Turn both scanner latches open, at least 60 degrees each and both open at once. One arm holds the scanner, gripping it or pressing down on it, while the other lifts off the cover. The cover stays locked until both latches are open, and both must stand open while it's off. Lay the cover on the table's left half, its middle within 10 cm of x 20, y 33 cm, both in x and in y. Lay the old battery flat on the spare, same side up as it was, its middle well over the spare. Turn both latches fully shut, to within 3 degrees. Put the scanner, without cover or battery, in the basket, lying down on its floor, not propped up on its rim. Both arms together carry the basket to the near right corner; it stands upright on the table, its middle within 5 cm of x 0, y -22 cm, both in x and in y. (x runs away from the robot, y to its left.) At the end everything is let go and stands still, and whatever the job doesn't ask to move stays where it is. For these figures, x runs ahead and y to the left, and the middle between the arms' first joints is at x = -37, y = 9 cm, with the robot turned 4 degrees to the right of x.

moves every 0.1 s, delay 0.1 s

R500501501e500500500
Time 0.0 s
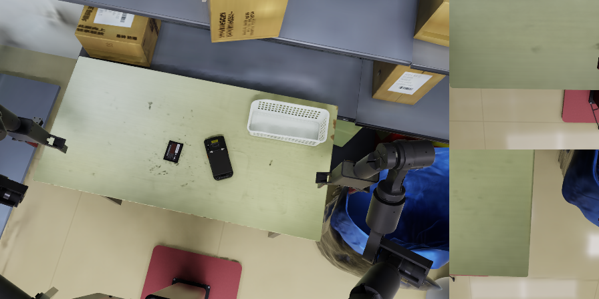C572 R584783303498600501598502481088e602752254 L364780336500600503598500480087e330753303

R499504500500500498500e499500500
R497506502500501497500e498500501
R495508505500502495500e497500502
R493509507500502494500e496499503
R492511509501502493500e495500503
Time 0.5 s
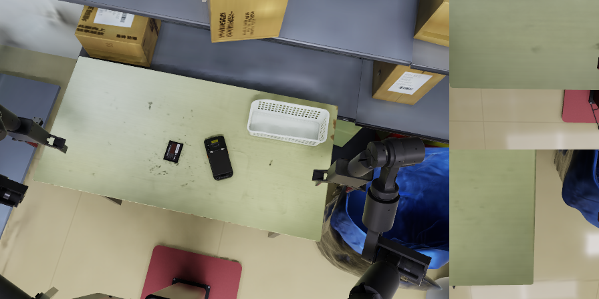C572 R582786306504600501597497477087e600752255 L364780336500600503598500480087e330753303

R490513511503502492500e494500503
R489514513504502490500e494500503
R488514514505501489500e493498504
R486513516506501489500e493498505
R484512517508501489500e493497505
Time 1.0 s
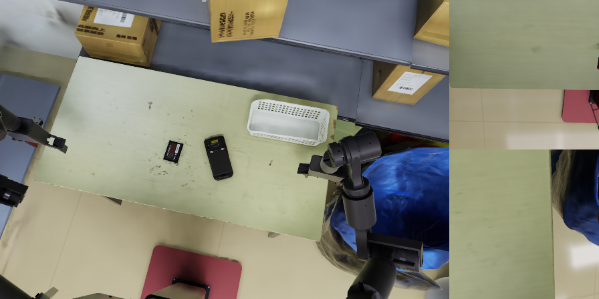C572 R576792315522597510594482469087e597751257 L364780336500600503598500480087e330753303

R482511518509499489500e493497505
R480510519511498490500e493497505
R477508520513497490500e494496505
R474506520515496491500e494495506
R471503520516494492500e494495506
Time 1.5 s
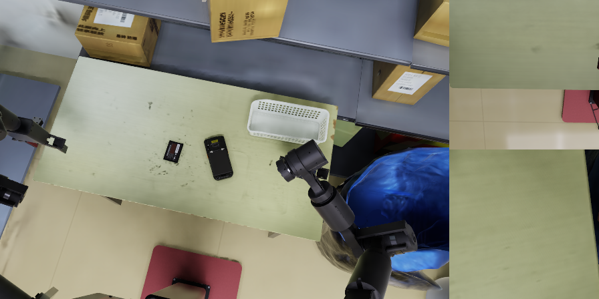C572 R565797327538587532589474463087e593749260 L364780336500600503598500480087e330753303

R468502519516492493500e494494506
R464500517517491495500e495493507
R460499514517489497500e496493507
R457498511517488498500e497492507
R456497506516487499500e497492507
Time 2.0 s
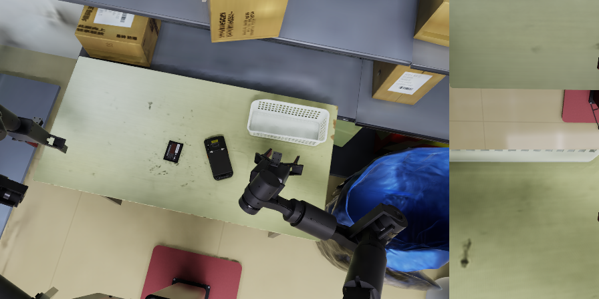C572 R546796338537568564593480468087e591745264 L364780336500600503598500480087e330753303

R454497502515485500500e498491507
R453498497513484502500e499491507
R453499492512483503500e499490507
R455501488510484503500e498490507
R458502484508484503500e497491507
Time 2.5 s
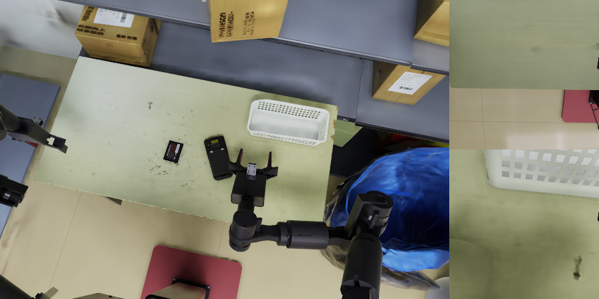C572 R521794338513550586599491490087e589740268 L364780336500600503598500480087e330753303

R461503481507484504500e499491507
R466504478505485503500e499491506
R470505477504487502500e498493506
R475505478503488502500e498493505
R480506480501489502500e500493504
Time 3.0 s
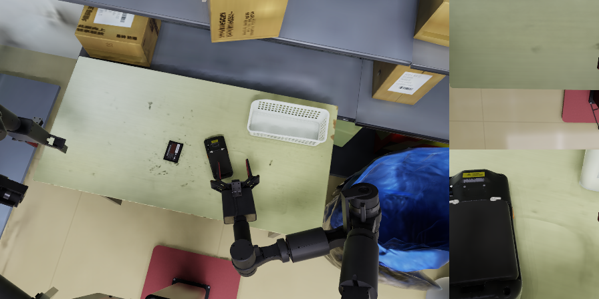C572 R503794329487540591599498515087e588736271 L364780336500600503598500480087e330753303

R485506483501492502500e501495503
R490505486500494501500e499497502
R496504490499496500500e501498501
R500503495e501500500
R501503497
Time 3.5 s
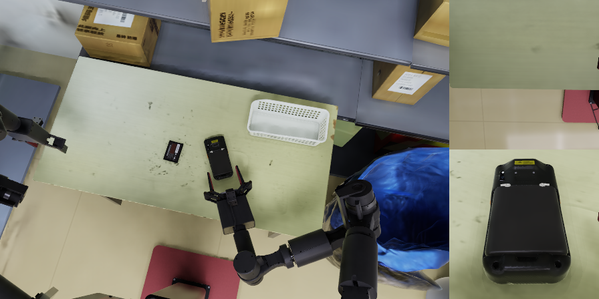C572 R497795324477539589597501524087e588734273 L364780336500600503598500480087e329753303

R502503497
R502503497
R502503497
R501502498
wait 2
R501506502 L500500500500500500492
R501511504 L500500500500500500492
R502514505 L500500500500500500484e482490501
R501508503e494496505 L500500500500500500484e476487501
R501508502e493495506 L497500500500500501487
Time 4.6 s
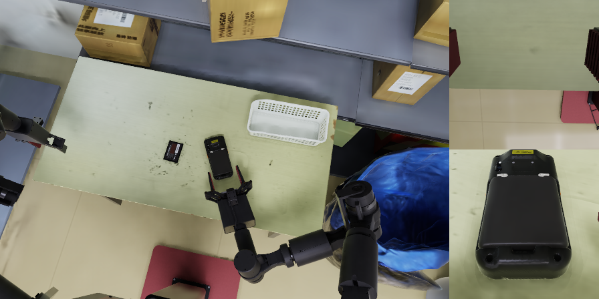C572 R498800324477539589597501525087e588734272 L363780336500600503598501480067e326751303

R499511503 L500500500500500500495
R500513502 Le479486500
R500514501500499500500 Le474483500
R500515500 L498500499
R501511500e494499503
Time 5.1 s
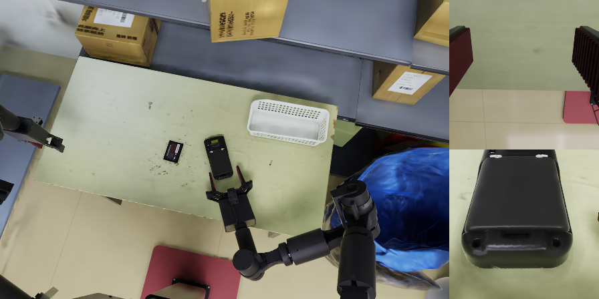C572 R498806326477539589597501525087e586734273 L363780337500600503598501480062e320747304

R500509499e493498504
R499509500 Le482486500
R500505500500499499492 Le483487500
R500502500500499499492 L498500500
R500500500500500500484
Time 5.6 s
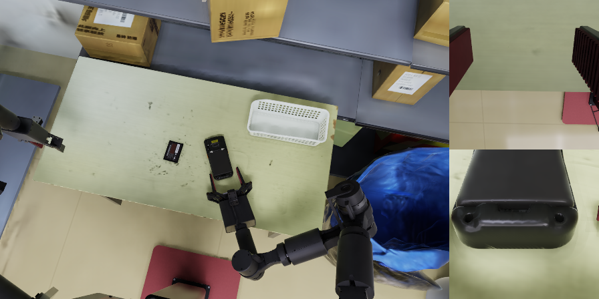C572 R498809326476539589597501526080e585735273 L364780337500600503598501481062e316745304

R500500500500500500484
R500500500500500500484
R500500500500500500484
R500500500500500500492
R500500500500500500492
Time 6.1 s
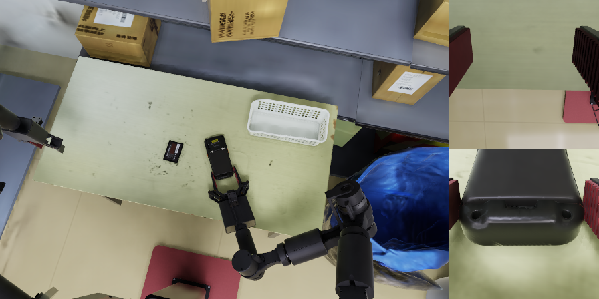C572 R498809326476539589597501526072e583736273 L363780336500600503598501480062e316744304

R496500498500504500492
R492500497500507500490
R489501496500507501490
R490500497500506501490 Le493493500
R491500496500506500490e477509498 Le491492500
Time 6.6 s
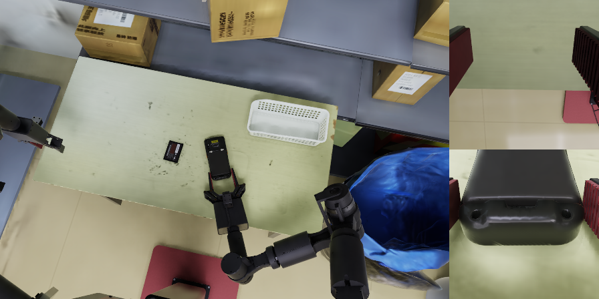C572 R495809324484539591599501517072e576741271 L364780336500600503598501480062e315744304

R492500497500506500490e477508498
R492500497500504500490
R493501497500504500490
R494500498500504500490
R494500498500504500490
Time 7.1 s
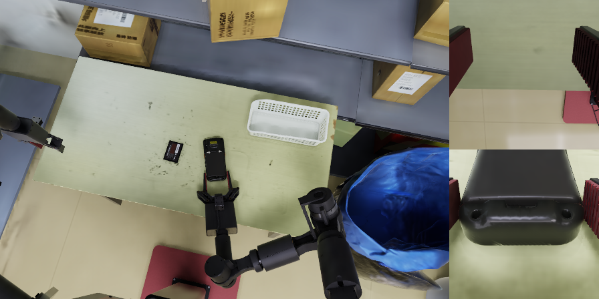C572 R492809323493538592600500508072e567745270 L363780337500600503598501480062e314742304

R495500498500503500490 Le494494500
R495501498500503500490 Le494494500
R496501498
R497500499500502500490
R498500499
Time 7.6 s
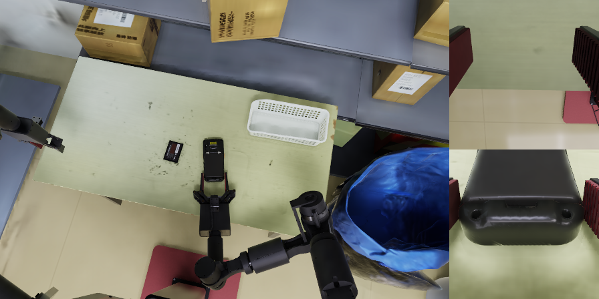C572 R490809323498538592600500502072e562747268 L363780337500600503598501480062e312741304

R497500499500502500490
R497500499
R497501499499502500490
R498501499
R498500499500502500490
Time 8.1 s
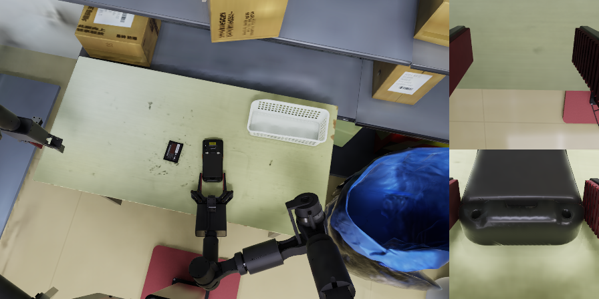C572 R489809322501539592600501499072e559749267 L363780337500600503598501480062e312741304

R498500499
R497500499500502500490
R498500499
R497500499500502500490
R497500499
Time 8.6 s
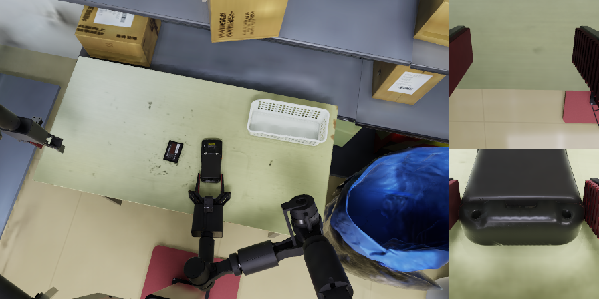C572 R487809322504539592600501496072e556750266 L363780336500600503598501480062e312741304

R498500499500502500490
hold
hold
hold
hold
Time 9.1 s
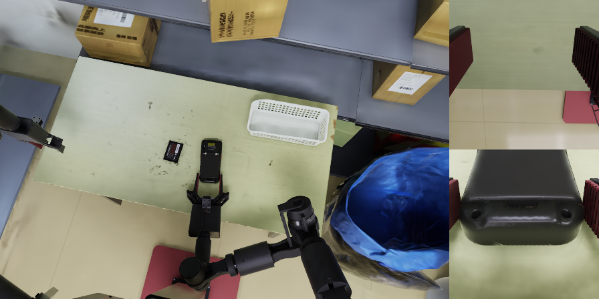C572 R487809322505539592600501494072e554750265 L363780336500600503598501480062e313741304

L503502500e502501501
L513506501499499500500e509503504
L527512502498498500500e518505509
L541517502498497500500e528507512
L553521501499497500500e536508514
L563523499500497501500e545508516
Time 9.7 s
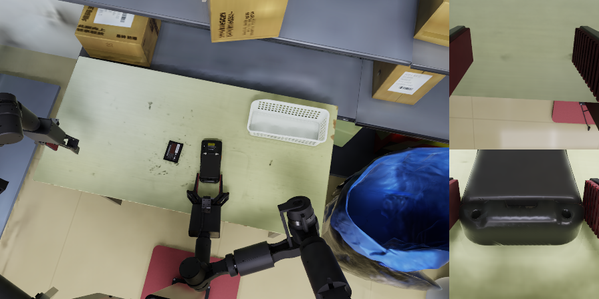C572 R487809322505539592600501494072e554750265 L379787337499600500599501486062e324743308

L571524498501497502500e553506517
L578523496503498503500e560502517
L582521495506499503500e565498515
L584518494509500503500e568493512
L583514494512500503500e571488508
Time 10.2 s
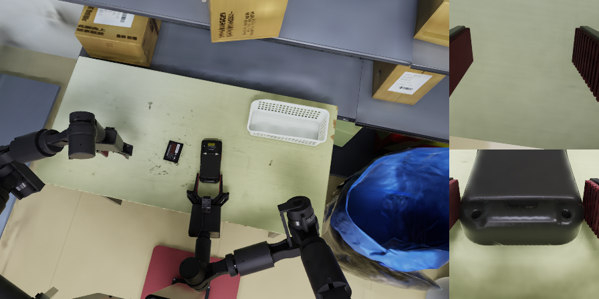C572 R487809322505539592600501494072e554750265 L419799335494599508600507494062e354743315

L581509495516500503500e572484504
L579503496519501502500e571480499
L575497497520502500500e566478494
L571492499521503498500e560477489
L565488500521503497500e554477486
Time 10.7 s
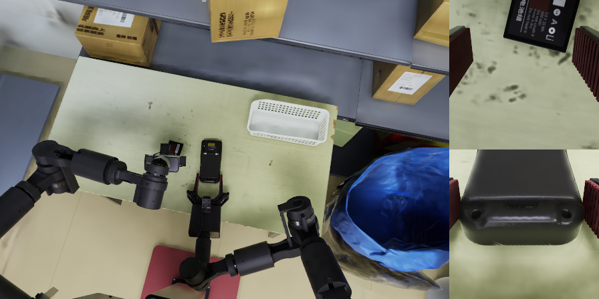C572 R487809322505539592600501494072e554750265 L459801334492591541600509498062e388734315

L558484501520503495500e547478485
L550482501518504495500e538481485
L541483501515504496500e531484486
L531486500511503496500e522488489
L518491500507502498500e513493493
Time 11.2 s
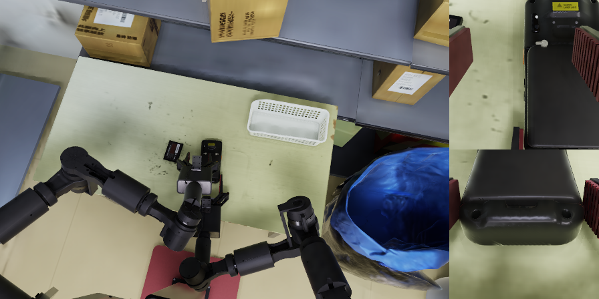C572 R487809322505539592600501494072e554750265 L482794335502575566600501495062e406725308

L507496500e505497497
L502499500
hold
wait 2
L502505501500500500492
L505510502500500500492
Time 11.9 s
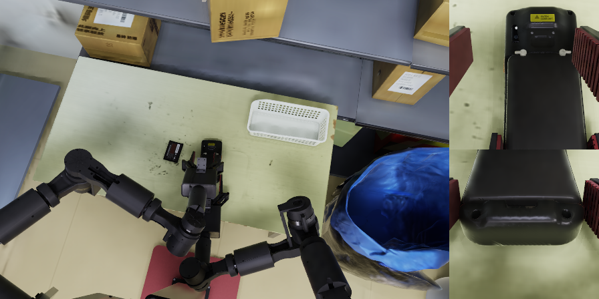C572 R487809322505539592600501494072e554750265 L485793335503573568600501494060e409724307

L505511502500500500484
L504510501500500500490
L504509501500500500494
L503508501e504494500
L503507501e504493500
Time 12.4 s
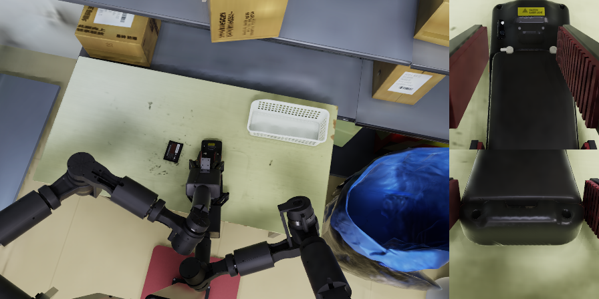C572 R487809322505539592600501494072e554750265 L487798335503573568600500495043e410725305

L503506502
L502506502
L502506501
L502505500
L502504500e503494500
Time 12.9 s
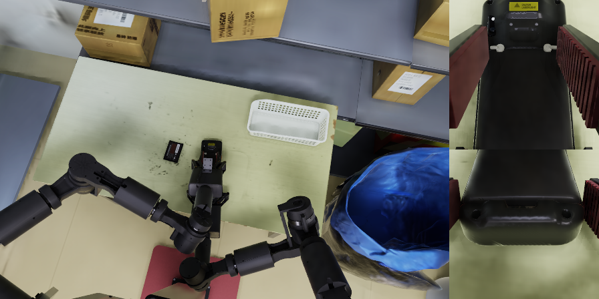C572 R487809322505539592600501494072e554750265 L489801337503573568600500494043e412724304

L502504501e504493500
L502502502
L501503501
L500502502
L500500502
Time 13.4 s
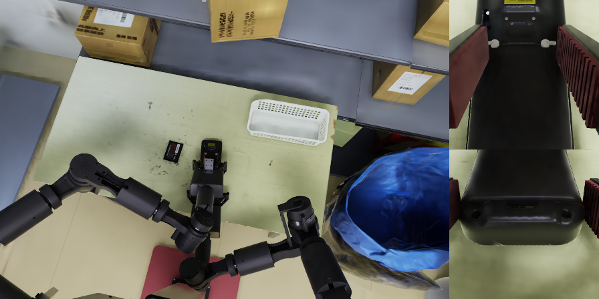C572 R487809322505539592600501494072e554750265 L489802337504573568600501494043e413722304

L500500502
L500501503e501493503
L500501503e502492503
L499499503
L499500502
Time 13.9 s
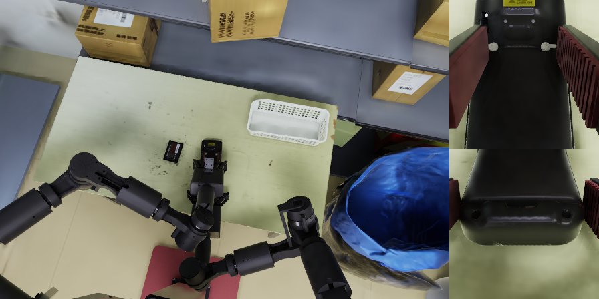C572 R487809322505539592600501494072e554750265 L489803338503573568600501495043e413721305

L500500502
L500500502
L500499502
L500499502
L501500503e502492502
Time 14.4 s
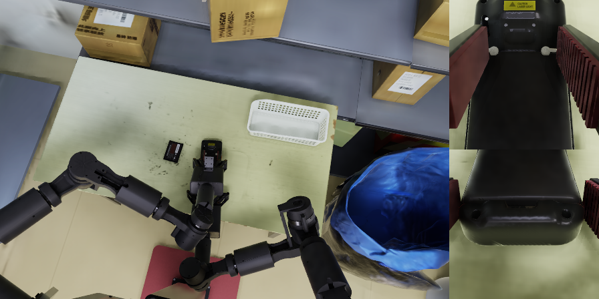C572 R487809322505539592600501494072e554750265 L489803339504573568600500494043e413720305

L501500503e502492502
L500498502
hold
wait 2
L498504500
L497507500
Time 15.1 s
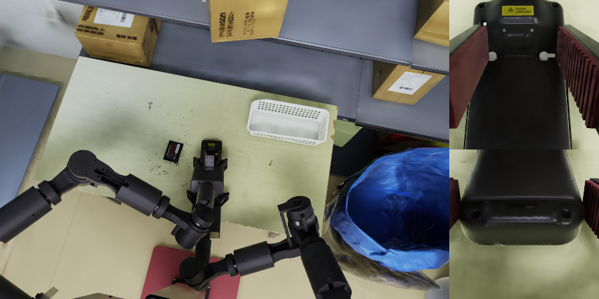C572 R487809322505539592600501494072e554750265 L489803340503573568600500495043e413719306

L497507500
L498505500
L499502502
L499501505
L500500504
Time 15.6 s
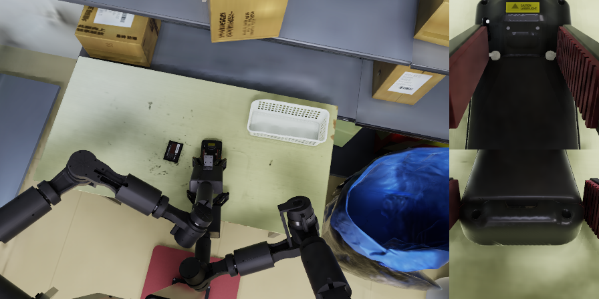C572 R487809322505539592600501494072e554750265 L489804341504573568600500494043e413719306

L500500503e501493502
L500499504e501492502
L501499504
L500499502
L500498500
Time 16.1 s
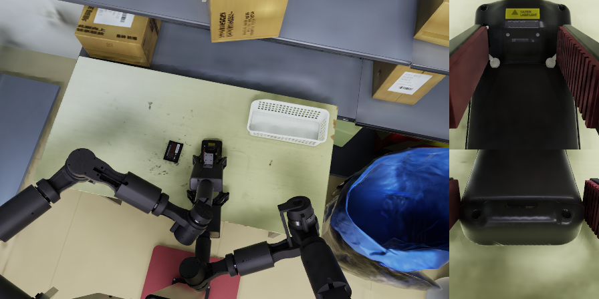C572 R487809322505539592600501494072e554750265 L489804342504573568600500494043e413718307

L500499500500500500495
L500500500500500500495
L500500499500500500495
L500500500500500500493
L500500500500500500495
